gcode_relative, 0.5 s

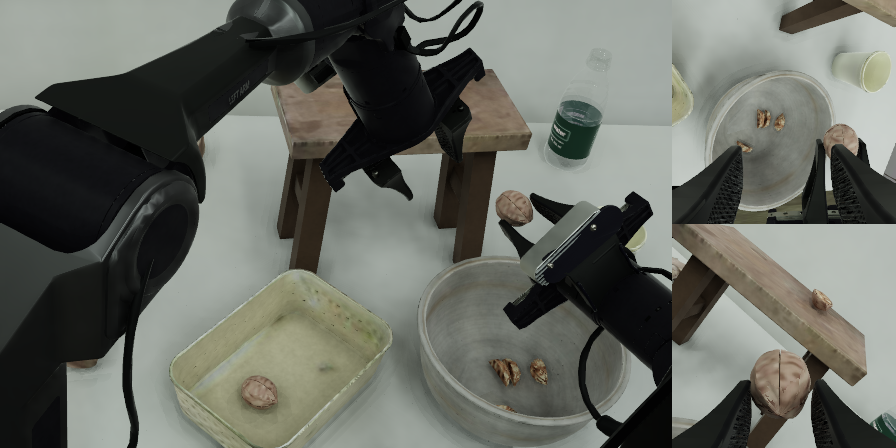R 323 -95 203, 93 34 -17, 37 -73 57, 31. L 331 9 257, 22 -49 -84, 34 -77 54, 45. Camera -234 214 718, 72 -17 -68, -12 -98 13

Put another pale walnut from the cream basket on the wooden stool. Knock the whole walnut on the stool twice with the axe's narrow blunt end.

T1 G91 G1 X0.0 Y0.0 Z0.0 A0.0 B0.0 C0.0 S18.5
T2 G91 G1 X-1.0 Y-39.6 Z-10.8 A-2.0 B2.4 C0.3 S44.5
